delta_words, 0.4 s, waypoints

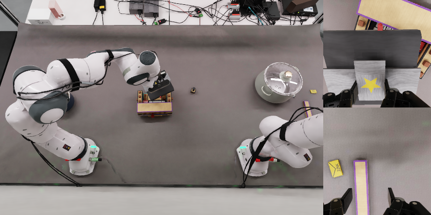R 945 1136 313, -6 100 -5, -100 -6 6, 65. L -45 1030 543, 6 98 19, -91 14 -40, 47. Camera 1214, -1 94 34, 100 1 0

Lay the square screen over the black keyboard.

R right 23 down 19 away 9 tipaway 3 ccw 2 tipright 3 close 1 L left 17 down 35 near 1 tipaway 2 cw 15 tipleft 7 close 41
